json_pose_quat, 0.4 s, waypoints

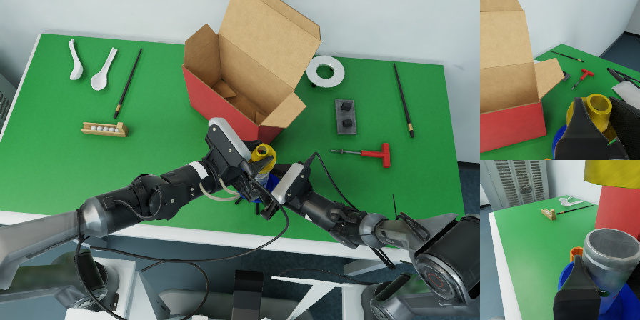R 237 -25 124, 53 81 -26, 84 -55 0, 46. L 238 -24 243, 56 -73 -38, -80 -60 -1, 32. Camera -30 1 861, 38 2 -93, 7 -100 0
{"right": {"position": [0.237, -0.025, 0.124], "rotation": [0.290, -0.699, -0.376, -0.534], "gripper": 0.046}, "left": {"position": [0.238, -0.024, 0.243], "rotation": [0.244, 0.744, -0.372, 0.498], "gripper": 0.032}}

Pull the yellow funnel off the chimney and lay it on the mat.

{"right": {"position": [0.233, -0.033, 0.102], "rotation": [0.270, -0.721, -0.391, -0.504], "gripper": 0.001}, "left": {"position": [0.236, -0.024, 0.250], "rotation": [0.248, 0.742, -0.374, 0.497], "gripper": 0.000}}
